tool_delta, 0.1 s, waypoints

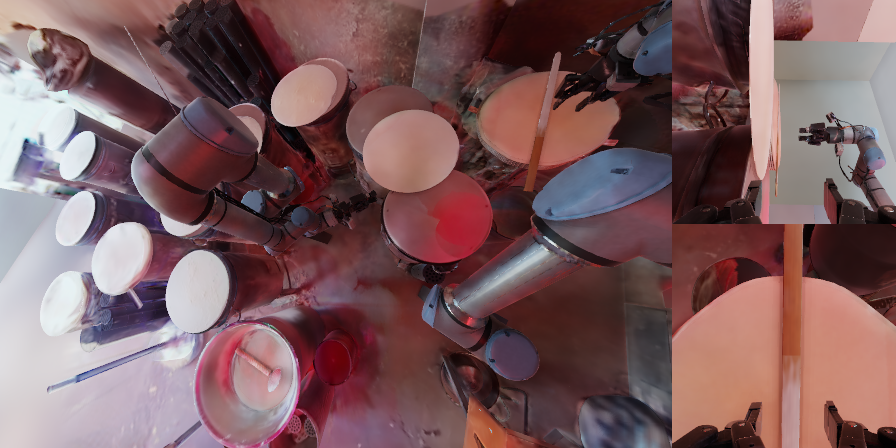R 594 670 490, 0 100 0, -94 0 33, 53. L -23 735 262, 93 0 38, 0 -100 1, 53. Camera 1595, -23 95 20, 97 24 0

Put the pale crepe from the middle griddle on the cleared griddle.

R501500500501500500499 L548466548500500500499
